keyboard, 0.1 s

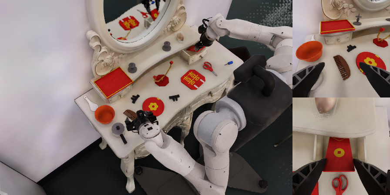R 324 1121 1040, -22 94 26, 78 1 63, 61. L -54 1106 570, -30 59 75, 92 -2 39, 82. Camera 1357, 0 85 52, 100 0 0

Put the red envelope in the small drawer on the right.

R> a2 f2 w3 x40
